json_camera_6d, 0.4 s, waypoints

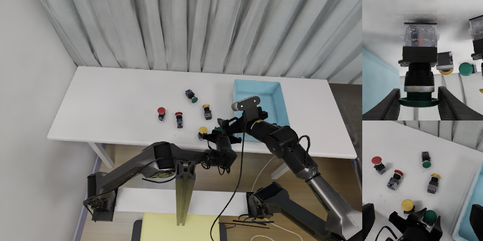R 183 -15 753, -35 -29 89, 91 -35 24, 101. L 176 45 969, 7 -43 90, -99 -11 2, 37. Camera 922, 1 -53 -85
{"right": {"position": [0.183, -0.015, 0.753], "rotation": [-0.237, -0.891, -0.386, 0.907, -0.345, 0.241], "gripper": 0.101}, "left": {"position": [0.176, 0.045, 0.969], "rotation": [-0.093, 0.896, 0.434, -0.993, -0.115, 0.025], "gripper": 0.037}}

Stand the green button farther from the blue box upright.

{"right": {"position": [0.183, -0.015, 0.753], "rotation": [-0.237, -0.891, -0.386, 0.907, -0.346, 0.242], "gripper": 0.101}, "left": {"position": [0.181, 0.034, 0.952], "rotation": [-0.078, 0.883, 0.462, -0.992, -0.114, 0.051], "gripper": 0.012}}
